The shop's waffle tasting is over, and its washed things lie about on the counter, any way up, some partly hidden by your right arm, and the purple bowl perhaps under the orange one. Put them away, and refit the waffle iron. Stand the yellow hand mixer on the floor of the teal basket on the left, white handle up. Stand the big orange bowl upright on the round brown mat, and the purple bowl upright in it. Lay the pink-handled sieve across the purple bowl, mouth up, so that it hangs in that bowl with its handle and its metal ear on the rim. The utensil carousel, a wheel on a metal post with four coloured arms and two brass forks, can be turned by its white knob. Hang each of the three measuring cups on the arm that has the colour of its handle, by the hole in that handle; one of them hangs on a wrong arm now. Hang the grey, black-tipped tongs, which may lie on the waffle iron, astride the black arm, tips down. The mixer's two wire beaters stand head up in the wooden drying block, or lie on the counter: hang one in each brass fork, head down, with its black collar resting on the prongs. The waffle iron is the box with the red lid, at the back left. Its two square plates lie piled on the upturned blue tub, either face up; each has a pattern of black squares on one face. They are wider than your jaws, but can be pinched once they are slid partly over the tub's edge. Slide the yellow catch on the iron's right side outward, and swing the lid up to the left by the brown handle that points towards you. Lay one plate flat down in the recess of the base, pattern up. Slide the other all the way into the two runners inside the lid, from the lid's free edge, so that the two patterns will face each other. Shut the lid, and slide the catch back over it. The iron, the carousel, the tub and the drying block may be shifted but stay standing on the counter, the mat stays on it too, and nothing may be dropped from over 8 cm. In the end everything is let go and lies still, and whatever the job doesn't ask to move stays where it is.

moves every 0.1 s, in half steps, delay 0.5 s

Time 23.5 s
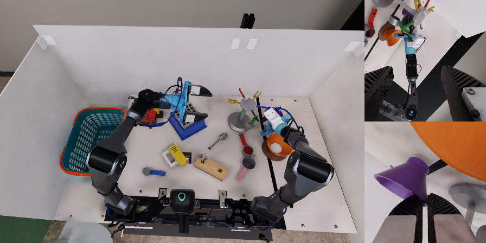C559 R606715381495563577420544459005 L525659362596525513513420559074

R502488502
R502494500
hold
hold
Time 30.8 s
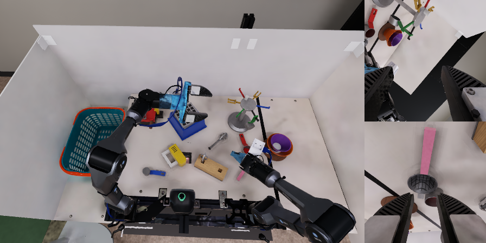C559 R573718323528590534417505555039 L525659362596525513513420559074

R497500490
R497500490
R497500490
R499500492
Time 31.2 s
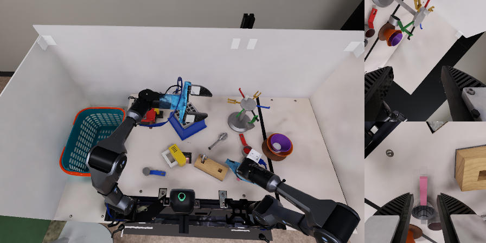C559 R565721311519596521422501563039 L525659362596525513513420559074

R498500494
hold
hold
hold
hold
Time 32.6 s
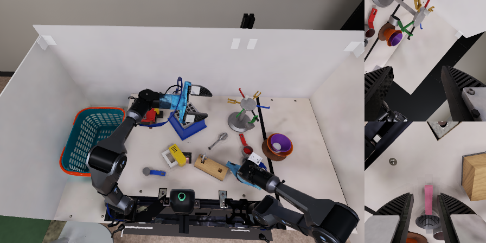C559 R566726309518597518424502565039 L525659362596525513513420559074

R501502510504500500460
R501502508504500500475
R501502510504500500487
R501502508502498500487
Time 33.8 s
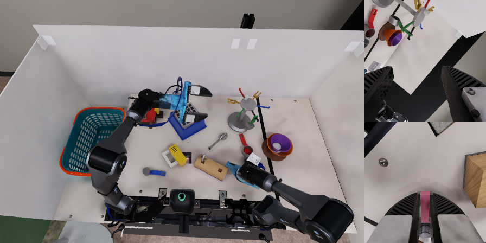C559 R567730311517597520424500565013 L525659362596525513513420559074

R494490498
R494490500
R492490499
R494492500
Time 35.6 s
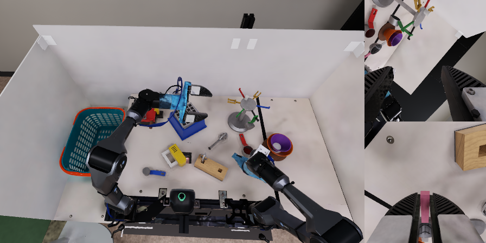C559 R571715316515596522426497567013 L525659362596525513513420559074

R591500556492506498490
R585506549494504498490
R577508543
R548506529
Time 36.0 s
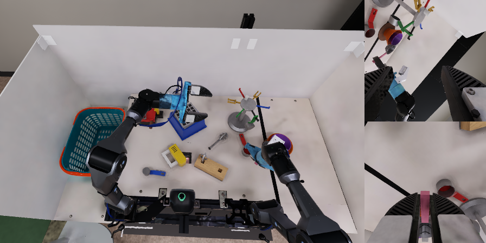C559 R583706323517596522429496571013 L525659362596525513513420559074

R523504519
R507502514
R503502512
R505502512
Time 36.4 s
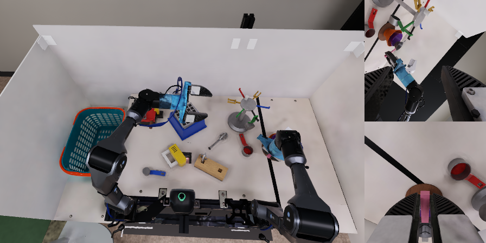C559 R598706330519597516432501574013 L525659362596525513513420559074

R505502512
R503502510
R502500506
hold
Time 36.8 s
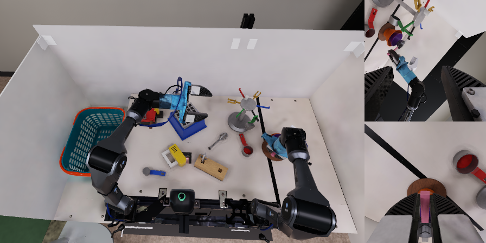C559 R602706331519597516432501573013 L525659362596525513513420559074

hold
hold
R498522502498500498490
R496542504
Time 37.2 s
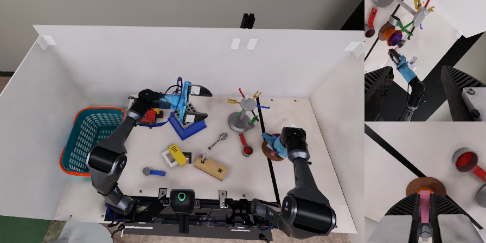C559 R602706333519597517432500573013 L525659362596525513513420559074

R496548500
R498544494
R501534492
R501528492
R501520492
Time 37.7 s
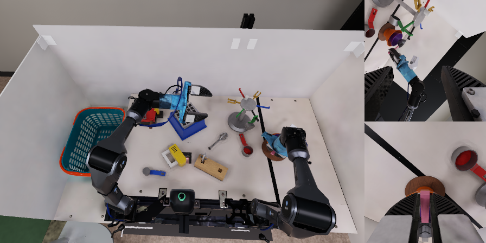C559 R602707334519597518432500573013 L525659362596525513513420559074

R501514490
R501510490
R501508490
R501508490
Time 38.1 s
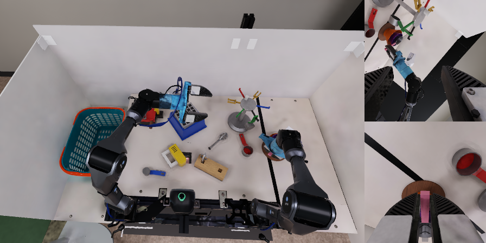C559 R602713334519597518432500574013 L525659362596525513513420559074

R501508490
R501506490
R500504494
R500504496
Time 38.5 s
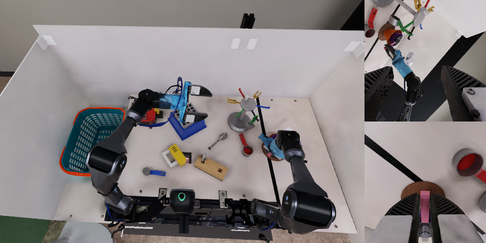C559 R602714335519597518432499574013 L525659362596525513513420559074

R498504496
R498502496
R498502496
hold
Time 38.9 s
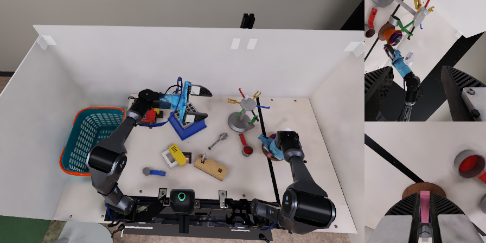C559 R602715334520597517432501573013 L525659362596525513513420559074

hold
hold
hold
R500502498498500500515 L474524492501494514500
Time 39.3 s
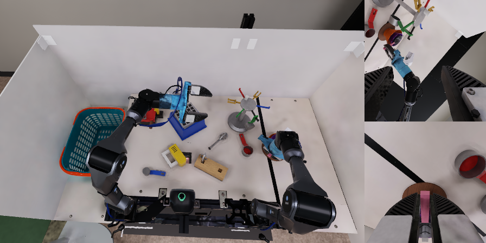C559 R602715334520597517432501573013 L525659362596525513513420559074

R500502498498500500515 L449548485504486530500
R500500498498500500512 L423574487507480545500
R500496502 L406588496511474551500
R496476500 L393594509513472553500
R492456496 L389596515515470553500
R492440496 L384590523517472553500
R490432497 L380582528521472551500
R492450501 L378572532523474552500
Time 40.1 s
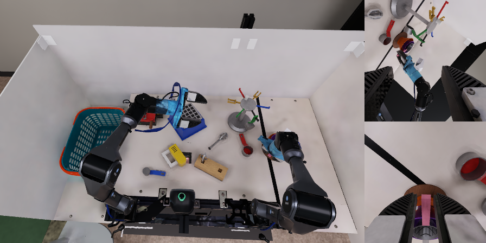C559 R602716333520597516432502573027 L515668357588543520525422557074

R494470504 L376562534527476552500
R498484506 L375550536529480552506
R498486506 L377540536533482550506
R498486508 L382526535535488550505
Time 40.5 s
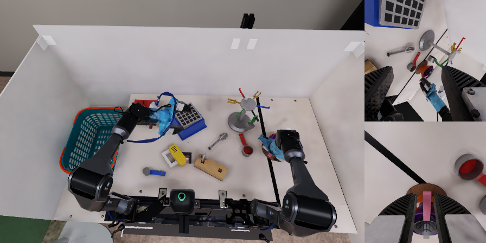C559 R601710331520597514432504573027 L497683358568564536540427555074

R498486508 L388514533537490548500
R498490508 L398502530539496549500
R498494504 L408494528541500547500
R498498502 L424486523543508545500
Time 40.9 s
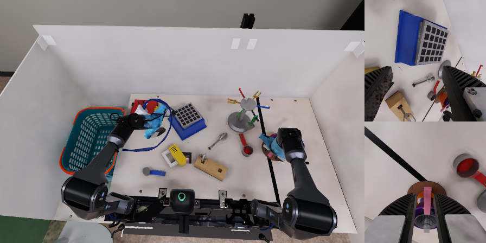C559 R600707331520597514432504573027 L480692361546574549553432551078

L437480518543514545500
L457476511541520543506
L474476504540526541506
L494480496536532536506
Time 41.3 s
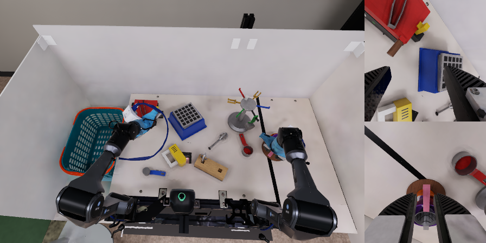C559 R600706332520597515432503573027 L462696364524573565569441541081

L509484487534538536500
L526494476530544534500
L536502466526548534500
L547514455520552531505
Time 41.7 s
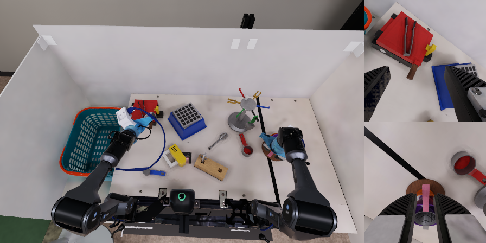C559 R600706332520597516432502573027 L451695366512562578586454523085

L551520451516550527505
L543518461507540516500
L547530451501542516500
L554546435497546518500
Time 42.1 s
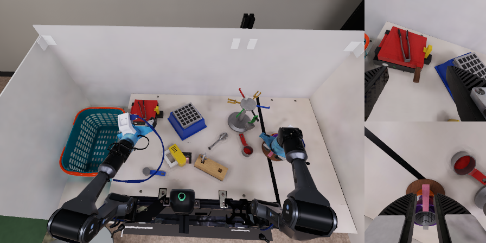C559 R600706332520597516432502573027 L451694362517551584595470499089

L559566416493554522500
L558576405489556521500
L556582403487556519500
L554584403485556517500
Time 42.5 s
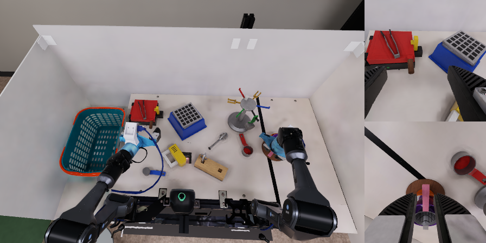C559 R600706332520597516432502573027 L458698354531548582595488471093

L551576419489554515500
L550570433489552511500
L543558451494546508500
L540546462496538502500
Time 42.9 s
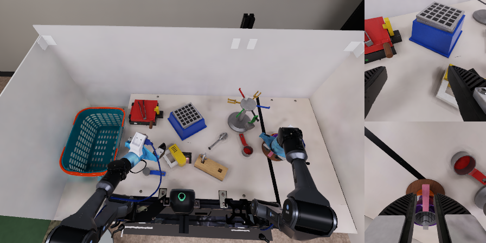C559 R600706332520597516432502573027 L465708343545556570585497447093

L527526478498524498500
L517512487498512496500
L508504495496504496500
L506504494496500496500
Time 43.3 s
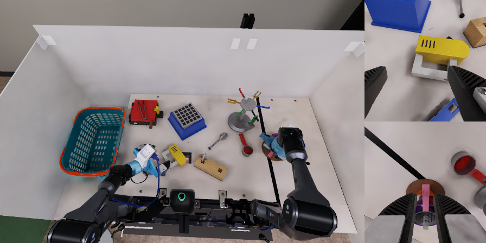C559 R600706332520597516432502573027 L473720329559565549563501423093

L506504494494500496500
L506504494494500496500
L506502494
L504502496
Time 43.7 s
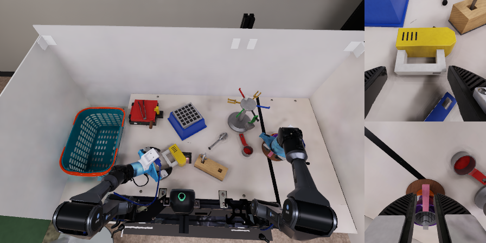C559 R600706332520597516432502573027 L476724327563565543555503416093

hold
hold
hold
hold
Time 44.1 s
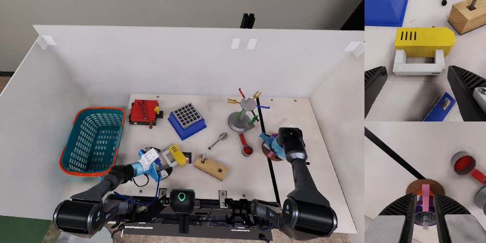C559 R600706332520597516432502573027 L476724327563565542555501416093

L512508507
L523518513502502498500
L527526520
L527528524
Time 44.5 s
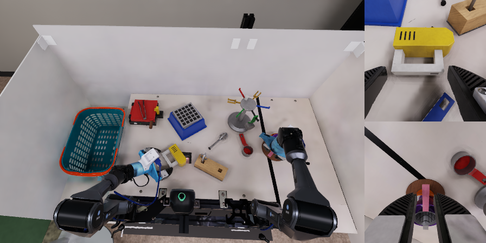C559 R600706332520597516432502573027 L477724327564565542555500416093

L525522520
L521514517
L513502515
L509496513
L506496506502502500460
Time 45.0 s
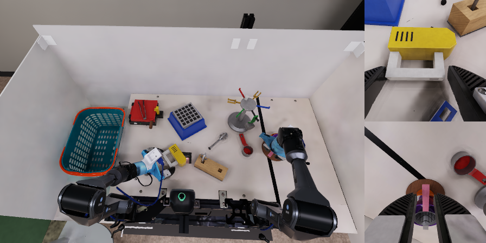C559 R600706332520597516432502573027 L480728328564565541555498416093

L506496506502502500460
L504496504502502500460
L504496504502502500460
L504496504502502500460
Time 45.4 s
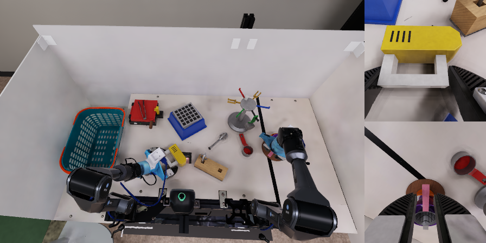C559 R600706332520597516432502573027 L482731330564565541555499416093

L504478502
L502460502
L502446502
L504438504
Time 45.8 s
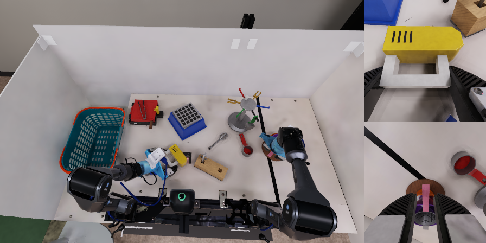C559 R600706332520597516432502573027 L483731330564565541555499416086

L506454504
L504472502
L504484502
L504486504
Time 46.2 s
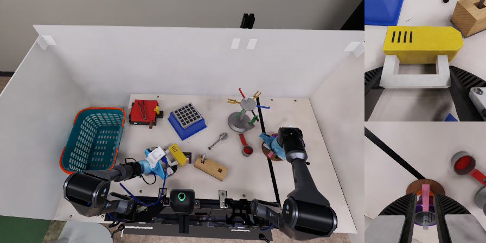C559 R600706332520597516432502573027 L482729330563566540555499416086

L504484506
L504484506
L502486506
L502492504
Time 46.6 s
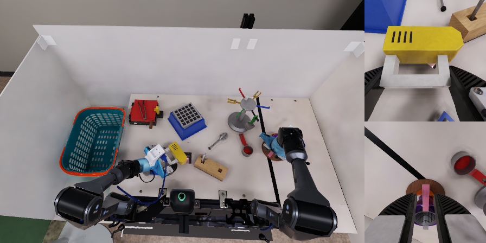C559 R600706332520597516432502573028 L482724330564566540555498416086

L502496502
hold
hold
hold
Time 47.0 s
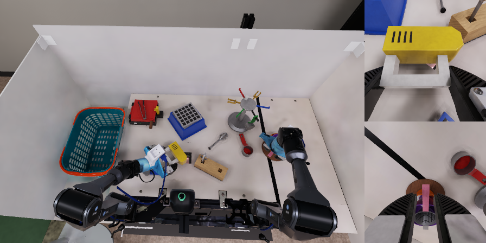C559 R600706332520597516432502573028 L483723330564565541554499416086

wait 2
L484486531504484498490
L466476562506470498490
L440464590510454499490
L419460603510444499490
L410460597508440499490
L407462584504442496490
L407466570502444496490
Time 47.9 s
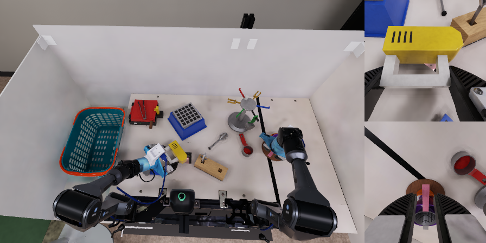C559 R600706332520597516432502573028 L482721333563564544557500418086

L408468560500446494490
L405468550499446492490
L399468544499444492490
L398470536495442488490
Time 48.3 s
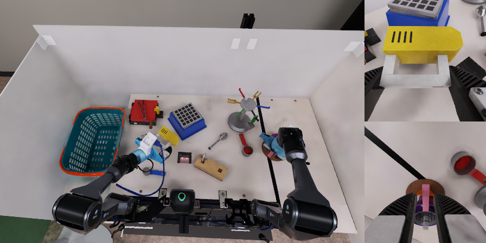C559 R600706332520597516432502573028 L471714348549559564578503438086

L398472528493442484490
L403478518491444479490
L407482510490444475490
L416486505488446471490
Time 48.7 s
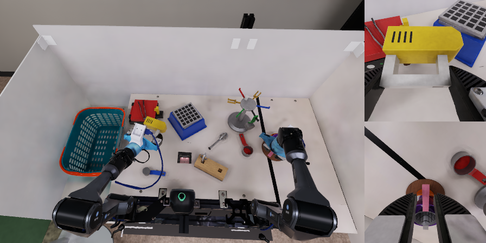C559 R600706332520597516432502573028 L455708359527557578595499468086

L422486499488446469490
L430490494486450467490
L439492490486454465490
L449494489488456463490
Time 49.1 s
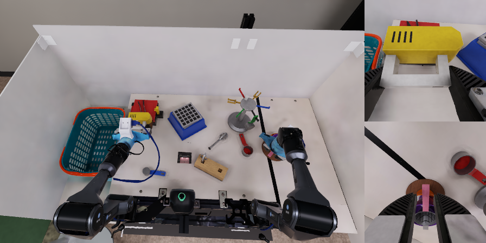C559 R600706332520597516432502573028 L441704362509558581599491496086

L457496489488458461490
L460498491490458461490
L464502492491458459490
L470506494489458457490
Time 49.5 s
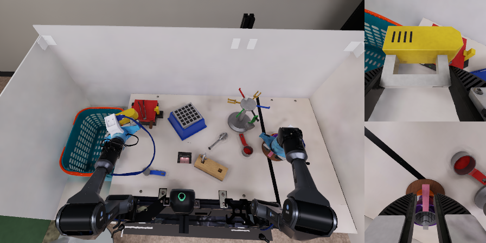C559 R600706332520597516432502573028 L429702362494563577592473528086

L472508494489458455490
L476508496489458455490
L476506496491460455490
L476508500491460455490
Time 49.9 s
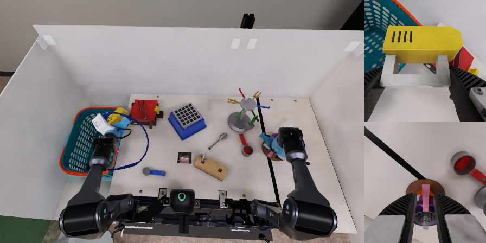C559 R600706332520597516432502573028 L422700361490568572575457551086

L476508500493460455490
L476510502493458455490
L476512502491458457490
L474512504491456457490
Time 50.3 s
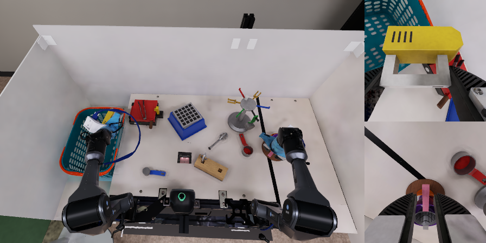C559 R600706332520597516432502573028 L417700360491574567543443570086

L472512504493456457490
L472512504493458455490
L474512504493458455490
L476512504493458453490
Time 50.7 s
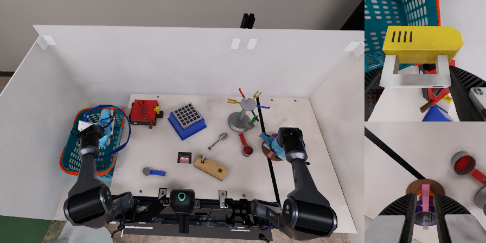C559 R600706332520597516432502573028 L413699361493577564514438577086

L476510504493458453490
L476508504495458454490
L476508504495460454490
L476506504495460454490
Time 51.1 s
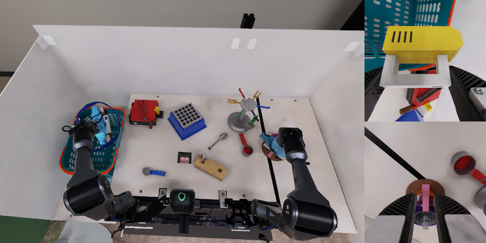C559 R600706332520597516432502573028 L408699363495580560480440577086

L476506504495460452490
L476504504497460450490
L476502504497460450490
L476500504497462450490
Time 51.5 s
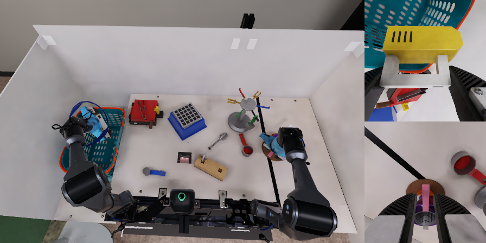C559 R600706332520597516432502573028 L403699365499581559448449569086

L476500504497462450490
L478522505499466452490
L482544503499470454490
L494590502498482468490
